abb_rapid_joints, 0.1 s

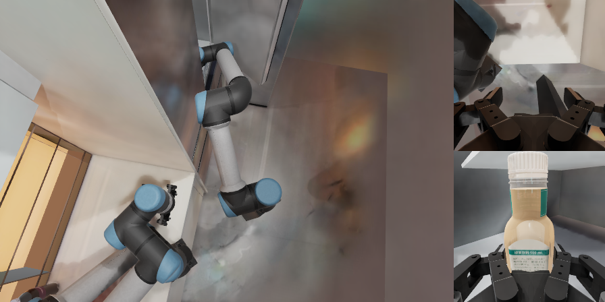R joints -200 -30 55 -46 -29 201, 730 -139 895, -13 98 -18, 99 12 -4, 54. L joints -257 -136 125 -79 -90 -120, 172 104 1100, 0 0 -100, 68 -73 0, 85. Camera -15 -25 2083, 24 -17 -96, -58 -81 0
T_ROB_R: MoveAbsJ [-199.8,-30.3,54.5,-45.8,-28.8,201.2], vmax, fine, tool0;
T_ROB_R: g_MoveTo 54.1;
T_ROB_L: MoveAbsJ [-256.9,-135.7,125.1,-79.2,-90.0,-120.0], vmax, fine, tool0;
T_ROB_L: g_MoveTo 84.8;

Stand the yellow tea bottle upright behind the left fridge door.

T_ROB_R: MoveAbsJ [-199.1,-29.5,53.8,-43.1,-29.4,196.6], vmax, fine, tool0;
T_ROB_R: g_MoveTo 14.3;
T_ROB_L: g_MoveTo 85.0;
